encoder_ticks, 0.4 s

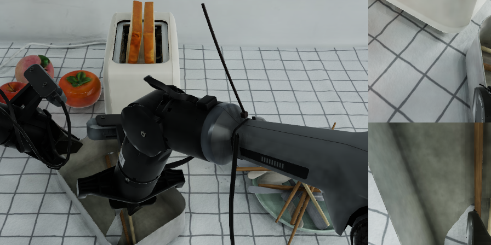R joints 47 133 -108 4 51 32, 351 107 33, 15 26 -95, 29 -93 -21, 12. L joints 4 115 -69 -65 39 104, 452 200 56, 41 -53 -74, -79 -61 1, 2. Camera 12 30 520, 73 -2 -68, -1 -100 2
2581,3562,814,2089,2623,2409,12,2088,3358,1262,1312,2494,3234,2

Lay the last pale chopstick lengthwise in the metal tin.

2582,3554,799,2091,2651,2411,12,2088,3358,1262,1312,2494,3234,0
